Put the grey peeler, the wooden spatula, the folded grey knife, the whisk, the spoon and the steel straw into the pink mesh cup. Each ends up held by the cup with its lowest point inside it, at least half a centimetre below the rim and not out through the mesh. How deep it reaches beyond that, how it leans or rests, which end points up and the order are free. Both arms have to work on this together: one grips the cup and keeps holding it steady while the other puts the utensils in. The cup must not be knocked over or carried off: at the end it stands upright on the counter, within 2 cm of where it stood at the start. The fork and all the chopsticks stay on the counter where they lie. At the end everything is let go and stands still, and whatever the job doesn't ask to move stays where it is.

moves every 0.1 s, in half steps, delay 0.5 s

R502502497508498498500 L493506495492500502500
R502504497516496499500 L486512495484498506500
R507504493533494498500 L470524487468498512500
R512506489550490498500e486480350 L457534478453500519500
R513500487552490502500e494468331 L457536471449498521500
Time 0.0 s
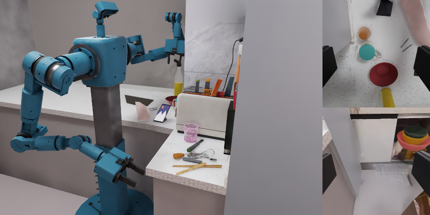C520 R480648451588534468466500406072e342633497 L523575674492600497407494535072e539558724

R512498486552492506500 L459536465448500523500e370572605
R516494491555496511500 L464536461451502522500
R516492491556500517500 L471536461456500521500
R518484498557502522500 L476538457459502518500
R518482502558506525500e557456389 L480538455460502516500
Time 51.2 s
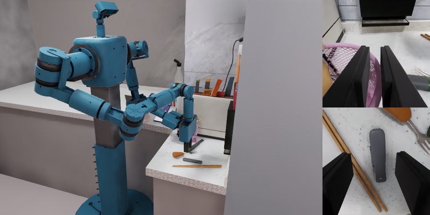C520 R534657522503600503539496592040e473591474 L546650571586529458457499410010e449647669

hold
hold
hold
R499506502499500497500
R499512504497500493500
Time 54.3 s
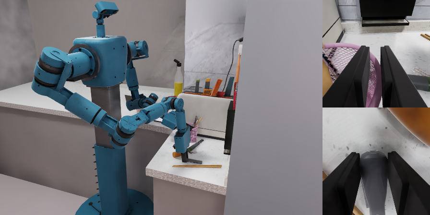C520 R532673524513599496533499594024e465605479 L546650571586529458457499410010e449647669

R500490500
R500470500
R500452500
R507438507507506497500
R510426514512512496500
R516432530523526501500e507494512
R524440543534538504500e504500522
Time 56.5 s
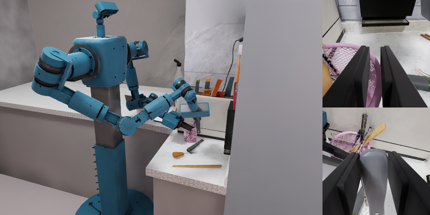C520 R552628562525562575597490476024e465608488 L546650571586529458457499410010e449647669

R473524554505496506500
R478520539
R486512524
R492506512e499502487
R498502503e502498482
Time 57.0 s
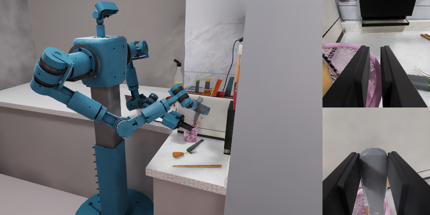C520 R555621579534540585585526454024e460614496 L546650571586529458457499410010e449647669

hold
hold
hold
hold
R498506499
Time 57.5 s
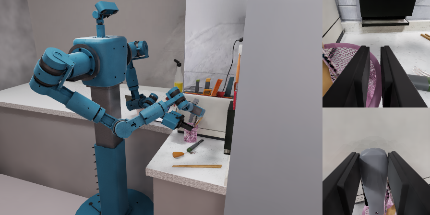C520 R551625586532539587585529456024e458616497 L546650571586529458457499410010e449647669

R498514496
R494532491
R492544490e488512475
R491550489e489512470
R492556483
R492546487
R494536491
R495530494e496502481
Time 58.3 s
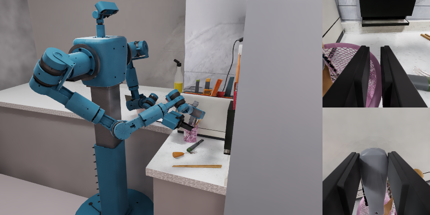C520 R551629585532538587585529456024e457617496 L546650571586529458457499410010e449647669

R496524495e500498476
R497520493
R498512496
R498504499500500500514
R500502500500500500509e502496489
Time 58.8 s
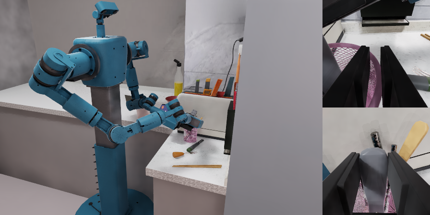C520 R549641583532538587585529456024e454620492 L546650571586529458457499410010e449647669

Re502496489
hold
hold
hold
hold
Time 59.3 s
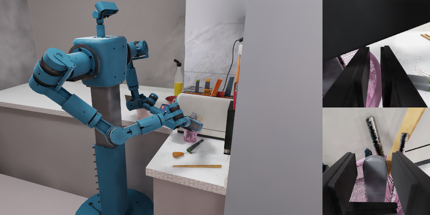C520 R548645582532538587585529456033e454620489 L546650571586529458457499410010e449647669

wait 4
R497494493
R495488487
R490482472498502496505
R488476460495502494505
R488482460486492481500e499492448
R492486463482482470500e508482450
